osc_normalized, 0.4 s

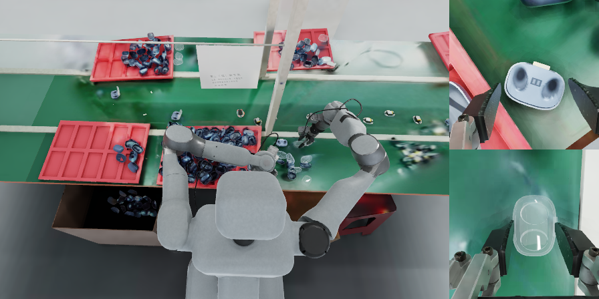R 572 -337 9, 0 26 -97, 100 1 1, 43. L 388 -145 31, 26 -17 -95, -56 -83 0, 64. Camera -140 47 1247, 47 2 -88, 4 -100 0

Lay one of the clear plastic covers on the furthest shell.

[0.004, 0.069, 0.239, 0.009, -0.006, -0.004, 0.43, 0.008, 0.080, 0.290, -0.037, -0.046, -0.011, -0.30]
